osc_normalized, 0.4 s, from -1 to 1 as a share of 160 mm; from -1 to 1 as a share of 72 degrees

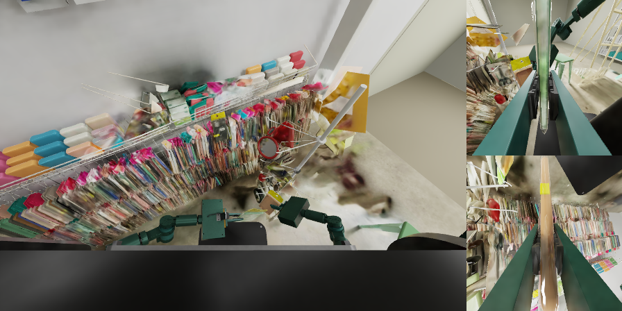R 273 -226 701, 37 62 -69, -72 66 21, 11. L 186 -31 856, 10 -96 -27, -99 -11 0, 11. Base. Camera 60 -1 1590, 51 0 -86, 0 -100 0

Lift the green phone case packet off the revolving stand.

[-0.004, -0.059, -0.026, -0.002, 0.005, 0.001, 0.99, 0.000, 0.000, 0.000, 0.000, 0.000, 0.000, 1.00, 0.000, 0.000, 0.000]
